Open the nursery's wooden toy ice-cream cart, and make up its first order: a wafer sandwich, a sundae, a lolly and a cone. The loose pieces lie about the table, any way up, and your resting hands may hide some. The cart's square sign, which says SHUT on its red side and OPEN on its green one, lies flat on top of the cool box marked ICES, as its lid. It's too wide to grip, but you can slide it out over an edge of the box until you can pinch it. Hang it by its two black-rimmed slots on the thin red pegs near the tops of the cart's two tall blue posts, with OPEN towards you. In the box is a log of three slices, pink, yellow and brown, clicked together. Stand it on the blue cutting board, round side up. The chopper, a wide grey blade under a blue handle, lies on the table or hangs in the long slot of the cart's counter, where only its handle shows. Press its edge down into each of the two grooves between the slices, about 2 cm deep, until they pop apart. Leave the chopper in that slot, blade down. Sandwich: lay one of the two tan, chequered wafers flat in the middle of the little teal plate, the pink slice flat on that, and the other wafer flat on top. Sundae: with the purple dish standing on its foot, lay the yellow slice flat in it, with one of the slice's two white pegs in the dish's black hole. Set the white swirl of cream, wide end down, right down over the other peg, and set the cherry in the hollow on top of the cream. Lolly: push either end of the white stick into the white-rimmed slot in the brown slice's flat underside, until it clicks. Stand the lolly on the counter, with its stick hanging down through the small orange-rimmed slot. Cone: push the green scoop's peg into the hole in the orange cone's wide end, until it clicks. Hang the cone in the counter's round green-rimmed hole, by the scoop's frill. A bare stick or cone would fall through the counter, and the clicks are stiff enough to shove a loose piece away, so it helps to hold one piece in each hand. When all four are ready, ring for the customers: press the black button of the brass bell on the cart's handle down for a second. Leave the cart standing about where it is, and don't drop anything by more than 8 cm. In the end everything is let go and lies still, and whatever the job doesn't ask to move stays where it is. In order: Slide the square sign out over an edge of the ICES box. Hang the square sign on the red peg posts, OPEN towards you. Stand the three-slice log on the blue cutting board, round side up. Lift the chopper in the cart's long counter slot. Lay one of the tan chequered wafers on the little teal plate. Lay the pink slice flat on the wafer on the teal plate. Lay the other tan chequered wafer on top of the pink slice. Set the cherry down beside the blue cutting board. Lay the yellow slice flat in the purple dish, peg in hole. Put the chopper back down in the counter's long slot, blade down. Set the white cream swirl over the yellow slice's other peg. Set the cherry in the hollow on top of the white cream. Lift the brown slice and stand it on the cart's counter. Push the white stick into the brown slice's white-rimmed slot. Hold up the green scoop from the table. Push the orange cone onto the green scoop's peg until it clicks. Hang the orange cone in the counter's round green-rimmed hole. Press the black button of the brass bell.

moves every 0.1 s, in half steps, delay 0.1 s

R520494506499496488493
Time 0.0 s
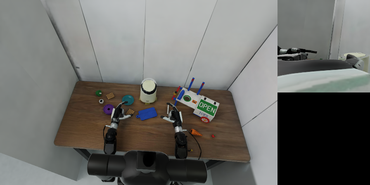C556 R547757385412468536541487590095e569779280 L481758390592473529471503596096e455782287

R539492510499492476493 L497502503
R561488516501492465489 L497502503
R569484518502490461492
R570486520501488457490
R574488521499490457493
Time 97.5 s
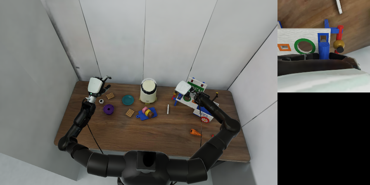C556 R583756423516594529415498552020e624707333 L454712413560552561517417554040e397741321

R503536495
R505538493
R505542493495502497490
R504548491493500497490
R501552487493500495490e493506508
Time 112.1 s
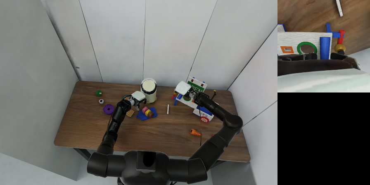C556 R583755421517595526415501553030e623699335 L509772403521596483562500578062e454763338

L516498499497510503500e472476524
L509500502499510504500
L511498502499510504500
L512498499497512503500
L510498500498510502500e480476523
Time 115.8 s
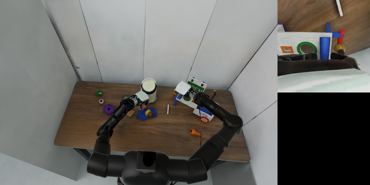C556 R583755421517595526415501553030e623699335 L511773404505599488569505572043e446756345

L472482520529502529490e471472518
L464482524529500531490
L464482524529500531490
L464486522527498529490
L462488522525498530490
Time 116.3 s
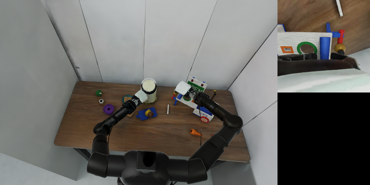C556 R583755421517595526415501553030e623699335 L503772408478597512567506574043e441752347

L458490525523496530490
L457492528523496532490
L457496528523496532490
L460502525523494532490
L466508522525494531490
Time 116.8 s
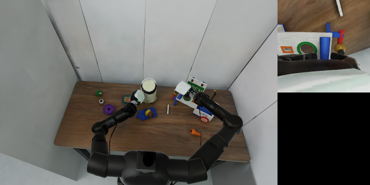C556 R583755421517595526415501553030e623699335 L493772415453583530562507578043e439751347

L474512520525496530490
L479518517524498528490
L483520518524498528490
L491524516524496528490
L495524513523496524490
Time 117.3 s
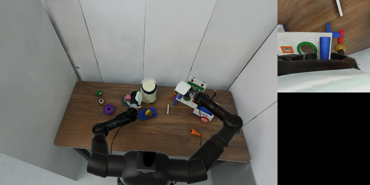C556 R583755421517595526415501553030e623699335 L485775421432558544557504582043e440753346

L500520508514498516490
L499518506511500512490
L498510511515500513490
L498510511515498513490e523522485
L498514509510498510490e523522483
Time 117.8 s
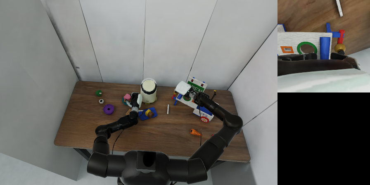C556 R583755421517595526415501553030e623699335 L484779424423539551555500583043e444756344

L497516507508498509490
L494512509513496512490
L496506509510498508490
L503506503
hold
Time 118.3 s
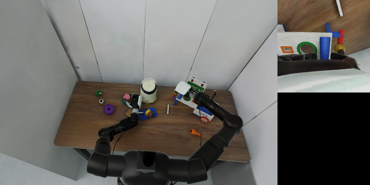C556 R583755421517595526415501553030e623699335 L482783425419528552554498584043e448759341

L503494503
L505494503
L502496502
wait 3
L502506502
L502512502
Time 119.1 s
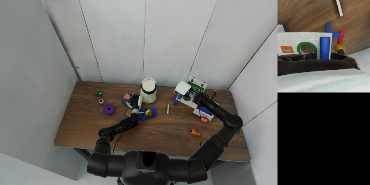C556 R583755421517595526415501553030e623699335 L482783426420529552554498584043e448759341

L504516501498500498490
L502510500
L500510500
L500514498
L500514498e510512488
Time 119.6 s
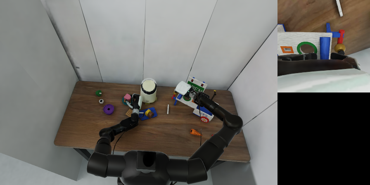C556 R583755421517595526415501553030e623699335 L483784426420529553555497584043e449760341

L500512498498498500521e508510490
L497508497498498500521
L498506498498498500517
L498504498498500500506
L498504498
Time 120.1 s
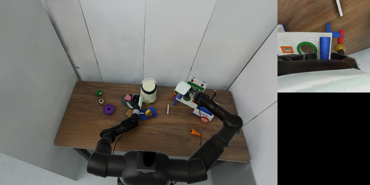C556 R583755421517595526415501553030e623699335 L484786426420529553554497584050e450761340

L498504498
hold
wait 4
L514476491500500500505
L526452480500498500505
L527448474493500487512
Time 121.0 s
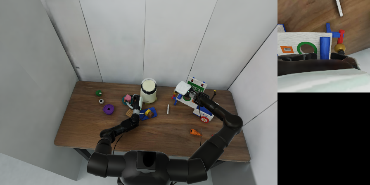C556 R583755421517595526415501553030e623699335 L485784424420529552554499584051e450761340

L520456471486500474512
L506464472483498469515
L498470474483498467512
L497476474482498465510e486512483
L495480475482498465506e492516479
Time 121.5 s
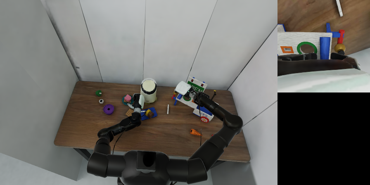C556 R583755421517595526415501553030e623699335 L489776417428553545553499585065e447760340

L494490471480498465507
L496492470480498465506
L496494472481496467513
L493496475481496467512e499512484
L493500475479498468508e498514480
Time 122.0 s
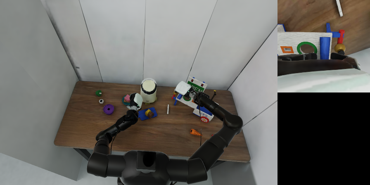C556 R583755421517595526415501553030e623699335 L489773410447578532552500586075e444763337

L492504473478496466500
L496508472480496465500
L497512474480496465500
L495516475478496466500
L489518476479494468500
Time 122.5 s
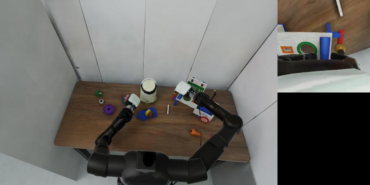C556 R583755421517595526415501553030e623699335 L489774403472595516552501585078e443765333

L489512486488494480500
L492512490491496486500
L497512486490498484500
L495512487490496484500
L494510489491496486500
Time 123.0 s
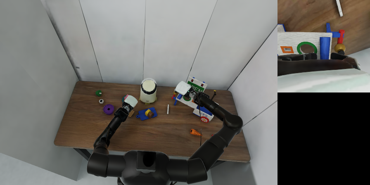C556 R583755421517595526415501553030e623699335 L488777399488599504551503586078e441767329

L497506495494498491500e480494500
L497506497496498491500e476492501
L495508495494498489500
L496508493491498488500
L497508495494498493500
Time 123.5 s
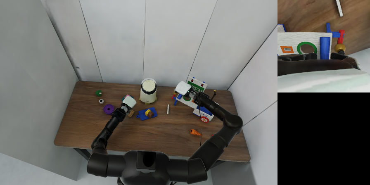C556 R583755421517595526415501553030e623699335 L488778397498600498550503586078e437767328

L494504501
hold
hold
hold
L498514500
L498524500
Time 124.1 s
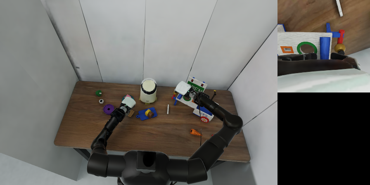C556 R583755421517595526415501553030e623699335 L487779397500600497550503587078e437767327

L497530497
L497528497
L500520498e489498496
L500518498e487496499
L498516500
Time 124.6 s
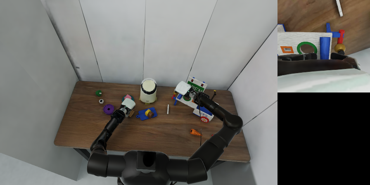C556 R583755421517595526415501553030e623699335 L487784397501600496549503587078e436768325

L500516500
L500518498
L500514498
L502508500498502502460
L502506500498502502460
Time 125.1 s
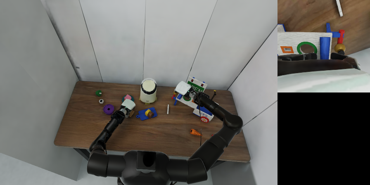C556 R583755421517595526415501553030e623699335 L487787397501600496549503587071e435768324

L500504500500500500460
L500504498500500500460
L502502498500500500460
L500502498500500500460
hold
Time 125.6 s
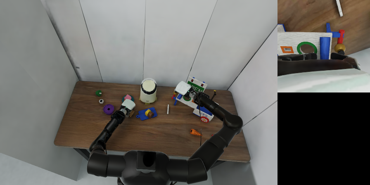C556 R583755421517595526415501553031e623699335 L487787397501600496549503587056e435768324

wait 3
L502474500
L502446502
L498426527
L494410557506502499490
L487420574506502499490e481436576
L485434581506502499490e478434570
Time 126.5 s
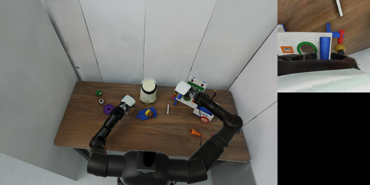C556 R583755421517595526415501553031e623699335 L486778400501600494551505586056e434763331

L482446579506502501490
L485466575
L490480568504504501490
L490490557
L490490549
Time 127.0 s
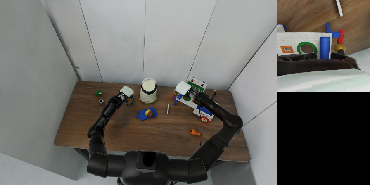C556 R583755421517595526415501553031e623699335 L483771416500600496553504585056e432753342

L495490534
L498492527
L501496524
L501496522502502498490e495480515
L500494520e493480514
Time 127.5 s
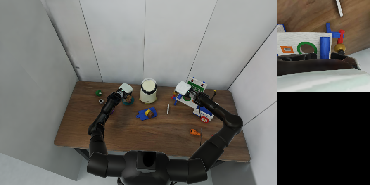C556 R583755421517595526415501553031e623699335 L481773423500600496553504585056e433750346

L496494521
L496492521
L498494521
L501492514
L504490507
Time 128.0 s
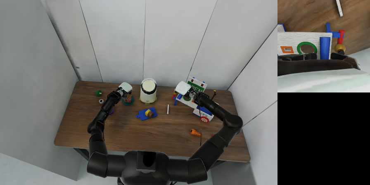C556 R583755421517595526415501553031e623699335 L480774426500600495553504585056e433747348

L505488505
L505488505
L503488505
L503488505
L503490505
L502494502
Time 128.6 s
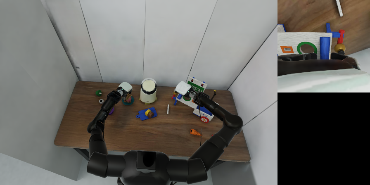C556 R583755421517595526415501553031e623699335 L480773427500600496553503585056e433747348

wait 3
L502506502
L502512502498500502490
L503516503
L504510501
L502510502498500502490
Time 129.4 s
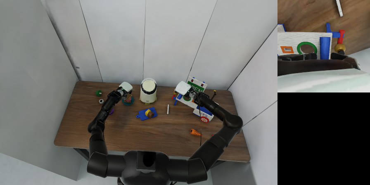C556 R583755421517595526415501553031e623699335 L481774427500600495553504585056e433747348

L502512502
L500510502
L502504500500500500522
L500502500500500500522e492494502
L500502500500500500517e492494502
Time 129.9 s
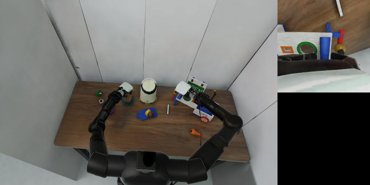C556 R583755421517595526415501553031e623699335 L482776427500600495553505585059e434747348

L498502500500498502506
L495498503
hold
hold
hold
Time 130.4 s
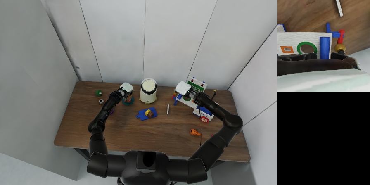C556 R583755421517595526415501553031e623699335 L482776427500600495553505584064e434747349

hold
hold
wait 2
R520496477498504502507 L500480498
R537494453495506507507 L502458498
R543494454495508507505 L502454500
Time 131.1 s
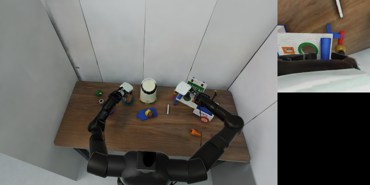C556 R583754419516595526415500553032e625698333 L481775427499600494553506585064e433746349

R547494451495508507507 L513464483501504494500
R545492443494508509507 L521480463496504491500
R548488439494508511505 L525488452494504491500
R536492460495506507500 L515500466495502495500
R536498458495506505500 L520506461494504493500
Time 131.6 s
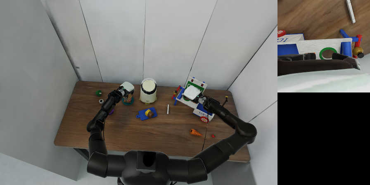C556 R595752407511597521419497559036e633694321 L485767421503600492555505583064e432746348

R538502447495506507500 L528508447492504490500
R543504434494506509500 L535510435489506488500
R539504453495506505500 L525510454494504491500
R537510455495506503505 L530508459494504491500e491510488
R538516447493506506505 L537510451489504488500e492508490
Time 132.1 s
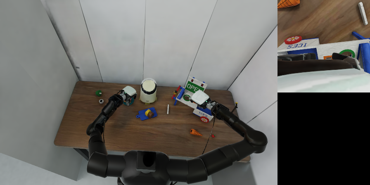C556 R604752396508598517423495563037e638691310 L490768411510599487557505582064e431750345

R542522436491508508505 L543510444489508488500
R539518451493508504500 L531510461494506491500
R539522451495506503506 L536512466492506490500
R538524447495506505506 L552512464486506484500
R544534437493508504505 L561512460486508481500
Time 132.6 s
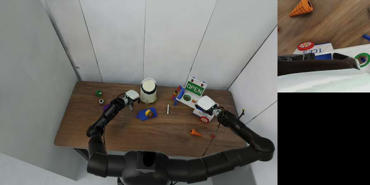C556 R611755386504599514426493567040e641689301 L498769402518596479561506579064e431752343

R537528453492506502500 L543508472489506488500e511510496
R536528456494506501500 L540508487489506488500e515504503
R539532451496506501500 L551508497491506486500
R547542443494508501500 L560508502488508484500
R540534457494506499500 L549504498491508488500
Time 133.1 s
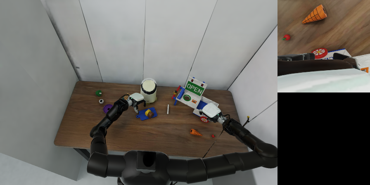C556 R619761374501599511429493570041e642688294 L509771397528591468566506575064e437755343

R540536459494506499500 L538502504494504491500
R539542455496504499500 L534502507494504489500
R546550445494506499500 L538504506494504489500
R534540456494506499500 L528502504494504493500
R532540460496504499500 L515498501
